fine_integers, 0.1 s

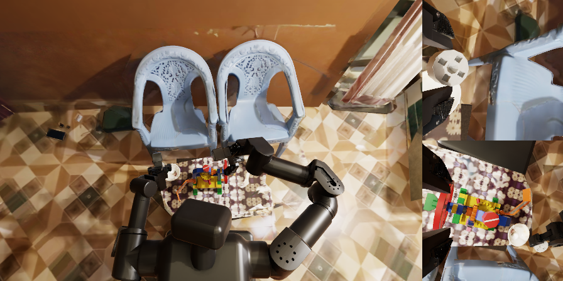R 402 -69 340, -3 36 -93, 95 29 8, 55. L 458 299 135, 55 24 -80, 25 -96 -12, 59. Camera 35 -27 1405, 43 2 -90, 2 -100 -1
40213,-6888,33953,-16952,-23180,-3978,5522,45823,29937,13469,-27949,-2977,-8953,5868

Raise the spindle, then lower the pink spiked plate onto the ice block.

40144,-3084,34294,-16781,-24820,-2333,5516,45189,32356,16659,-27935,-2909,-9422,1717
